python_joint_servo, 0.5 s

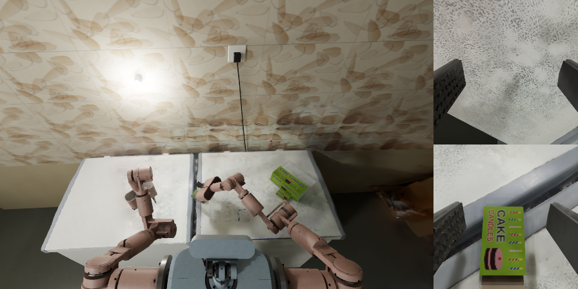R joints -41 108 54 -49 31 61 -24, 545 145 60, 33 56 -76, 87 -49 1, 73. L joints -128 -107 85 -104 26 137 -28, 433 419 91, 3 2 -100, 66 -75 1, 82. Camera -118 5 1244, 66 1 -75, 1 -100 -1
right.servo_j([-0.715, 1.891, 0.944, -0.858, 0.540, 1.065, -0.424])
right.gripper.move(0.073)
left.servo_j([-2.233, -1.862, 1.491, -1.812, 0.448, 2.397, -0.496])
left.gripper.move(0.082)

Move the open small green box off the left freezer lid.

right.servo_j([-0.729, 1.888, 0.943, -0.850, 0.543, 1.052, -0.431])
right.gripper.move(0.067)
left.servo_j([-2.228, -1.867, 1.495, -1.818, 0.452, 2.396, -0.498])
